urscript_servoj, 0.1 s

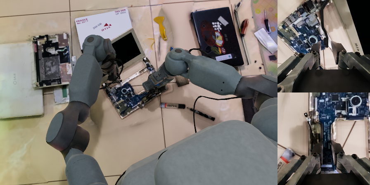R joints -50 61 -17 77 -24 -12 -58, 320 -73 24, -6 42 -91, 99 14 0, 18. L joints 20 -83 33 -44 -151 -8 -78, 422 27 55, -29 -12 -95, 89 -39 -23, 21. Camera 138 70 1356, 15 -7 -99, -44 -90 0
servoj([-0.8642, 1.0596, -0.3050, 1.3515, -0.4215, -0.2042, -1.0100]) # right
rq_move(210) # right
servoj([0.3414, -1.4402, 0.5753, -0.7694, -2.6346, -0.1323, -1.3676]) # left
rq_move(202) # left

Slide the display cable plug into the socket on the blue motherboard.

servoj([-0.8642, 1.0601, -0.3044, 1.3493, -0.4202, -0.2024, -1.0097]) # right
rq_move(255) # right
servoj([0.3410, -1.4414, 0.5759, -0.7673, -2.6315, -0.1325, -1.3637]) # left
rq_move(200) # left
